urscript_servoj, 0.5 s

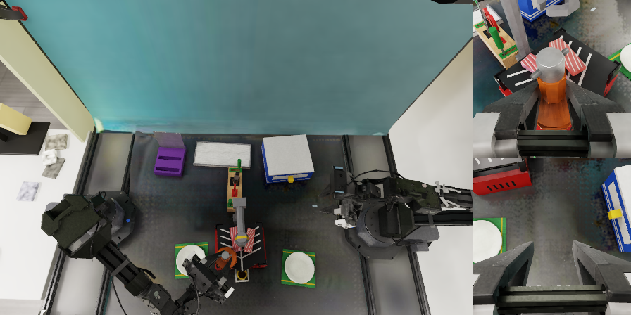R joints -7 -51 53 2 52 -3, 31 -243 214, 5 58 -82, 100 -9 -1, 39. L joints -42 22 12 68 79 -121, -129 39 159, 71 -57 -41, -63 -77 -3, 23. Camera -232 8 1034, 44 1 -90, 4 -100 1
servoj([-0.1257, -0.8874, 0.9243, 0.0329, 0.9123, -0.0476]) # right
rq_move(90) # right
servoj([-0.7371, 0.3818, 0.2143, 1.1848, 1.3758, -2.1118]) # left
rq_move(157) # left

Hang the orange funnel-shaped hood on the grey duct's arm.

rq_move(87) # right
servoj([-0.5971, 0.4026, 0.1958, 1.2670, 1.2562, -2.0759]) # left
rq_move(253) # left
